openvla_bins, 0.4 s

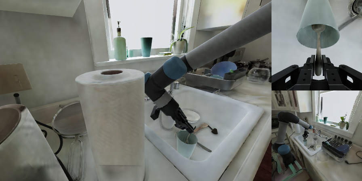R 234 164 481, 69 73 4, 33 -36 87, 12. Camera 521, -2 -93 -38

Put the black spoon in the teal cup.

128 142 133 128 128 128 0
